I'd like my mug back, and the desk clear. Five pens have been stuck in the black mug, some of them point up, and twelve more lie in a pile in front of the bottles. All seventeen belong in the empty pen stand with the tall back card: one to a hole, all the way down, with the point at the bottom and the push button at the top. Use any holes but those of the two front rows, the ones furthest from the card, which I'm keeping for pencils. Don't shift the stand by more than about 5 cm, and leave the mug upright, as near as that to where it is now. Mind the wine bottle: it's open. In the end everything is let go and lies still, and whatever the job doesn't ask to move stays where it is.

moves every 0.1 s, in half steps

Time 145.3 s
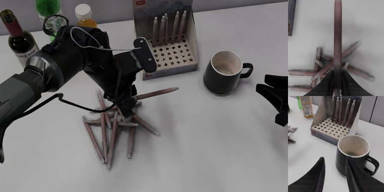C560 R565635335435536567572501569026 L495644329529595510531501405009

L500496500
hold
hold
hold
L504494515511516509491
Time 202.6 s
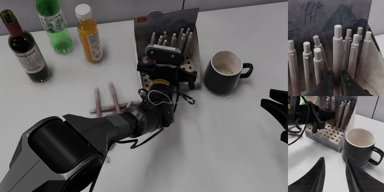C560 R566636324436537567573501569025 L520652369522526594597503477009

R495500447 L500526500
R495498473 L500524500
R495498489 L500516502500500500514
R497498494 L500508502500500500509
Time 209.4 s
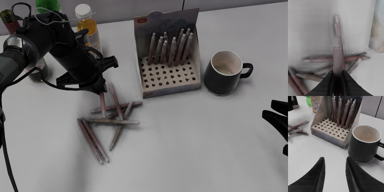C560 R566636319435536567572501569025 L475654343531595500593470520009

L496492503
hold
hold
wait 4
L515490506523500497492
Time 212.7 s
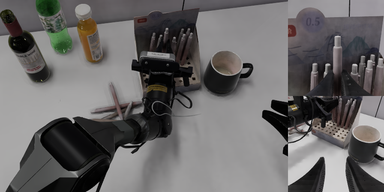C560 R566636319435536567572501569025 L515643370513498599599505487009

L500496498
L500494498
L500494500
L500496500
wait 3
L500498498
hold
L500502498
L500506498
L500508498
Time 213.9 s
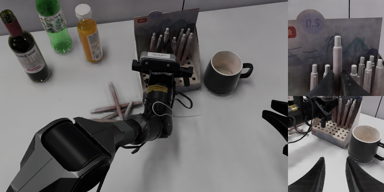C560 R566636319435536567572501569025 L515643369513497599599505487009

L500512498
L500516498
L500518498
L500520498
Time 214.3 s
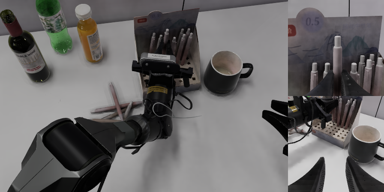C560 R566636319435536567572501569025 L515644369513497599599505487009

L500520498
L500516500
L500514500
L500510500
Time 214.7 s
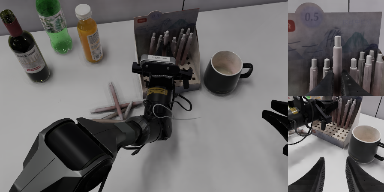C560 R566636319435536567572501569025 L515645369513497599599505487009

L500508500
L498508500
L498508500
L500508500
L500506500
L498504500
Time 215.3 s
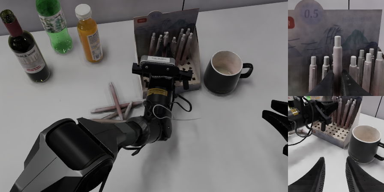C560 R566636319435536567572501569025 L515646369513497599599505487009

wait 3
L498508500
L498516500
L500522500
L498526500
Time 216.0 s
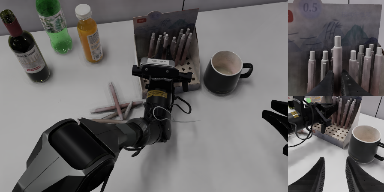C560 R566636319435536567572501569025 L515648369513497599599505487009

L498526502
L500524502
L500516502500500500514
L500510502500500500509
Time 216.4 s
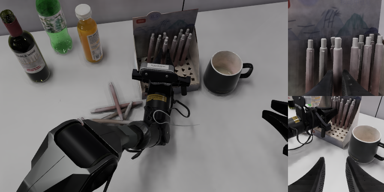C560 R566636319435536567572501569025 L515652368513498599599505487015

L500502502500498500505
L499496504
L499494504
L499496504
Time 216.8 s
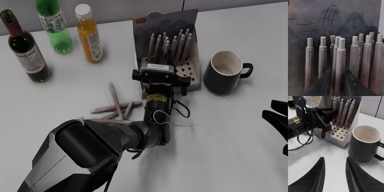C560 R566636319435536567572501569025 L515652369513497599599505487017

L496498485
L494502469
L483502447482506496500
L474494434465512489500
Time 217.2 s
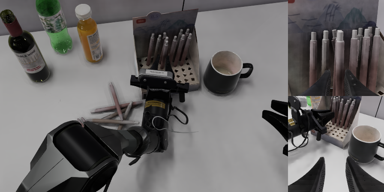C560 R566636319435536567572501569025 L513653363514502599599505486017

L461482442439518476500
L456482454420520465500
L448488463408518460500
L436494467403514457500
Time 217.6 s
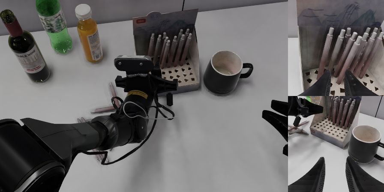C560 R566636319435536567572501569025 L506648357527538589596478481017

L430506463400508461500
L429516456398506462500
L434520453397504468500
L436516453395500470500
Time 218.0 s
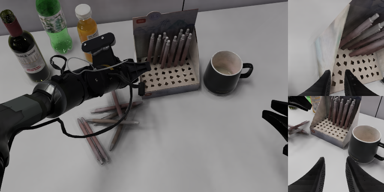C560 R566636319435536567572501569025 L494650353539572557588452501017

L434518451394500480500
L432522449393502486500
L436536447404504494500
L440542448415506499500
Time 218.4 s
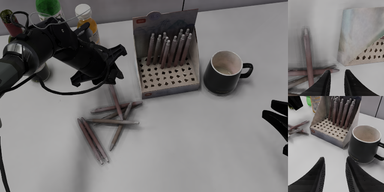C560 R566636319435536567572501569025 L483652348546588513583452529017

L459540460447504501500
L477534473472504500500
L492520483488502500500
L497508490494502499500
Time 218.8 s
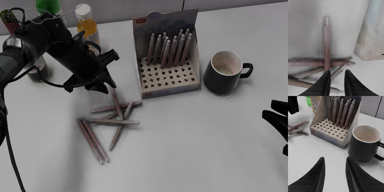C560 R566636319435536567572501569025 L479657346546589499583457535017

L497502492
L497502492
L497502492
L497502492
L499502492
L499502492
L501502492
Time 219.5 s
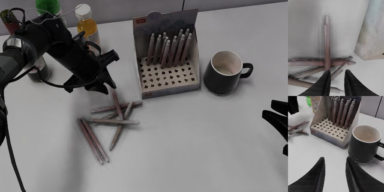C560 R566636319435536567572501569025 L479657345546589498584457535017

L501502494
hold
hold
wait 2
L499530506496502499500
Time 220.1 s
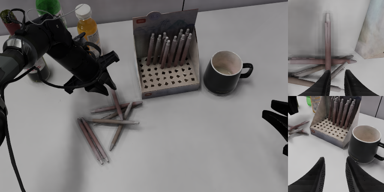C560 R566636319435536567572501569025 L480658345546589497583458535017

L500560514492506499500
L504572515490506499500
L510566513492508499500
L515544510
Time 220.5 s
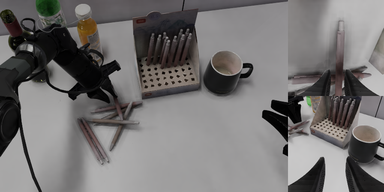C560 R566636319435536567572501569025 L480670345546588490584460536017

L517530510
L517520508
L519520509
L516518504
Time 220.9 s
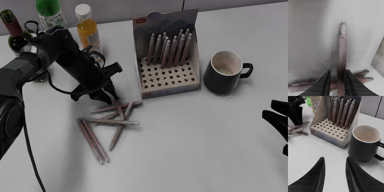C560 R566636319435536567572501569025 L481671346547587489584459535017

L514518504
L512516502
L510516501
L510516501
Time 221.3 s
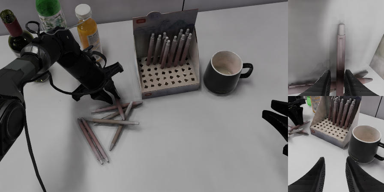C560 R566636319435536567572501569025 L481672346547587489584459535017

L508516501502500502483
L506506503502500500483
L501500504502500500491
L502500502502500500491
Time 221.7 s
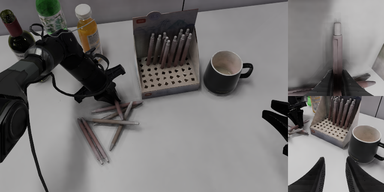C560 R566636319435536567572501569025 L482674346547588489584459535009

L502500502502500500491
L500482502
L500464500
L502436498504496501491
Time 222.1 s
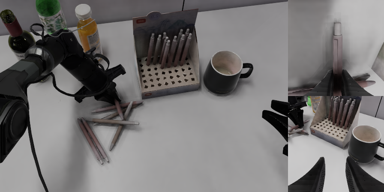C560 R566636319435536567572501569025 L482673346547588490584459534009

L504408501510492501491
L513384494512490500492
L522376485512490500492
L516414484506494501491
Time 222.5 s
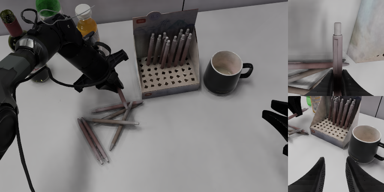C560 R566636319435536567572501569025 L486657346547588499583456535009

L506452487
L495480489
L493488493
L493488493
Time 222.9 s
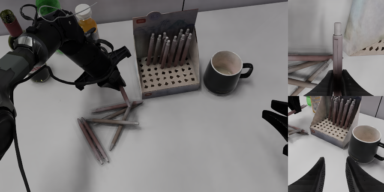C560 R566636319435536567572501569025 L486654345546589500583457535009

L495488495
L494490497
L496494499
hold
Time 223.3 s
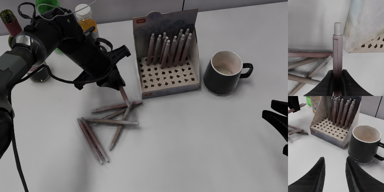C560 R566636319435536567572501569025 L486652345546589499583457535009

hold
hold
L509492507523498497491
L519482513543496494492
L533468526577496496492
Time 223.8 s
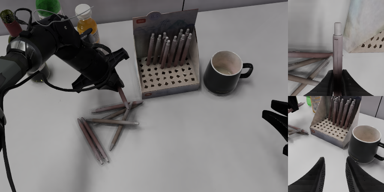C560 R566636319435536567572501569025 L486651344547588510582453532009

L550454537601498499492
L561452540612498511492
L563452545612498521492
L561462544608494534492
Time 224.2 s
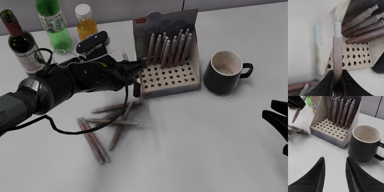C560 R566636319435536567572501569025 L496646348542571557586448500009

L559468542605490544492
L551478541599482557492
L545494538593474563492
L535504541582466563492
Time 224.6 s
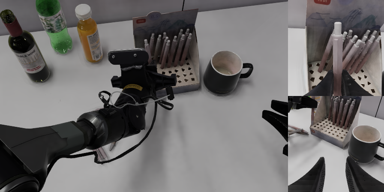C560 R566636319435536567572501569025 L507644354521539589597480486009

L530498546579460559492
L517496559554470537492
L506500565530482520492
L499504556511492506492
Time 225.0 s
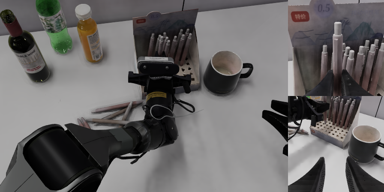C560 R566636319435536567572501569025 L511645363504516599600503495009

L494504548506494503491
L496506528
L500506512
L504504503
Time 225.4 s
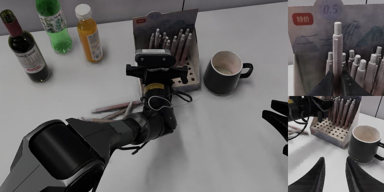C560 R566636319435536567572501569025 L509645367502515599600503498009

L504504503
L504504503
L504504503
L504502503
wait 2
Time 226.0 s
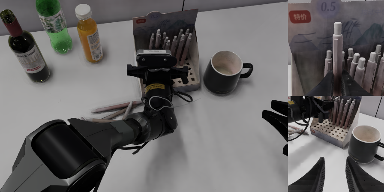C560 R566636319435536567572501569025 L510646368502515599600504498009

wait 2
L500500498
L500504498
L500508498
L500510498
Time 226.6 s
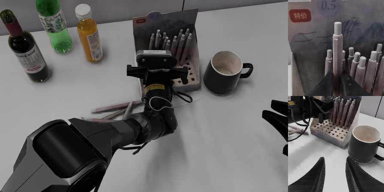C560 R566636319435536567572501569025 L510647368501515599600505498009

L502510498
L502510498
L502510498
L502508498
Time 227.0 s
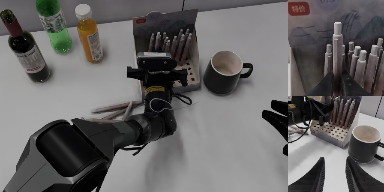C560 R566636319435536567572501569025 L510649368501515599600506498009

L502508498
L502508498
L502506500
hold
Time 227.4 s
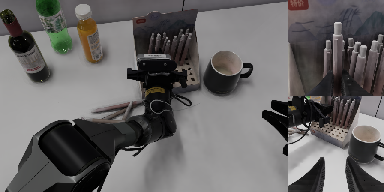C560 R566636319435536567572501569025 L510650368501515599600506498009

hold
hold
hold
L500506498
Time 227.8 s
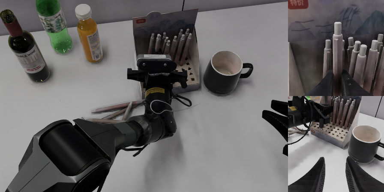C560 R566636319435536567572501569025 L510650368501515599600505498009

L500514498
L500520498
L500524498
L500526500
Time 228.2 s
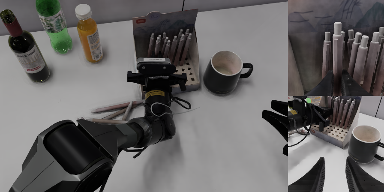C560 R566636319435536567572501569025 L510653368502514599600505498009

L500524500
L500516500500500500514
L498508500500500498508
L498502500500500498505
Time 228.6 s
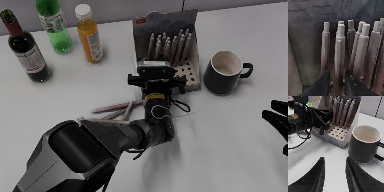C560 R566636319435536567572501569025 L510656367502514599600505498018

hold
hold
hold
L498502482
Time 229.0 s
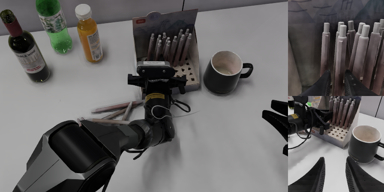C560 R566636319435536567572501569025 L510656367502514599600504498017

L498500466
L500502441487514490505
L504496426475528479505
L507492430453540460513
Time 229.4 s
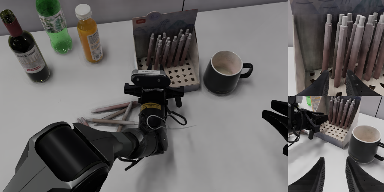C560 R566636319435536567572501569025 L510656358511522597599497489024

L510494439434548447511
L517496444416544449519
L520496440403540457515
L523518449413524485522
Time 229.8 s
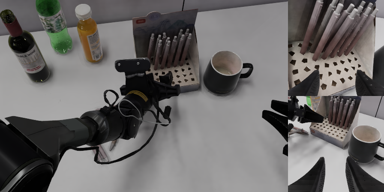C560 R566636319435536567572501569025 L513654350542552574589461477049

L524524457436512500515
L516516472467502508507
L508502485487496506500
L505494493495496507500
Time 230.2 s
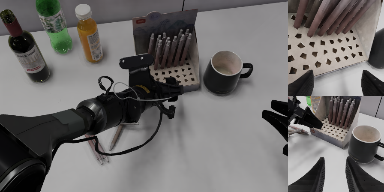C560 R566636319435536567572501569025 L514658346543567561589458483059

L507492495497496508500
L506490499497498506500
L506488501
L506490499
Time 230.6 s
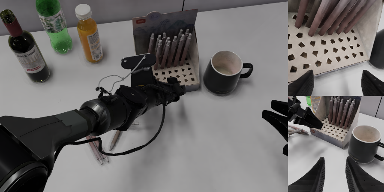C560 R566636319435536567572501569025 L515657346540568562591461485059

L506490499
L508492497
L506492499
L504492499
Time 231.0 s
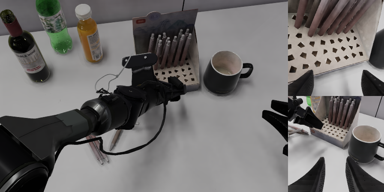C560 R566636319435536567572501569025 L515657346539569561591461485059

L504494499
L502494500
L502494500
hold
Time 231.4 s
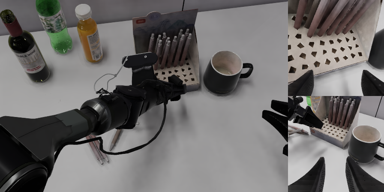C560 R566636319435536567572501569025 L515656346539568561591461485059

hold
hold
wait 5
L507510495490508485500
L509510495490508485500
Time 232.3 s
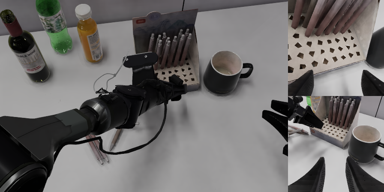C560 R566636319435536567572501569025 L516656346543568560589458484059

L507508495491506489500
L498512498495500495500
L496512497
L496512497
L498512498
